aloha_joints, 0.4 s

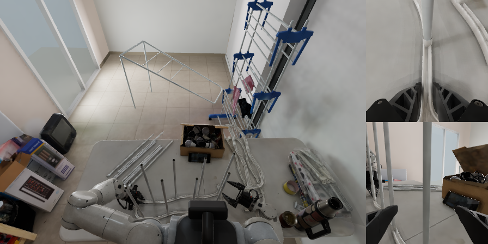R joints -118 -66 106 -99 29 -14 68, 317 -181 141, 54 84 0, 84 -54 0, 82. L joints 156 16 -102 -89 -33 -24 -38, 267 343 13, -2 -53 -85, -100 3 0, 14. Camera -107 80 1196, 68 1 -74, 3 -100 1
[2.728, 0.284, -1.777, -1.553, -0.581, -0.426, -0.655, 0.18, -2.054, -1.153, 1.855, -1.726, 0.510, -0.253, 1.183, 1.00]

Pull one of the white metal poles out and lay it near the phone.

[2.728, 0.284, -1.777, -1.553, -0.581, -0.426, -0.655, 0.00, -2.037, -1.156, 1.836, -1.728, 0.495, -0.243, 1.165, 0.51]
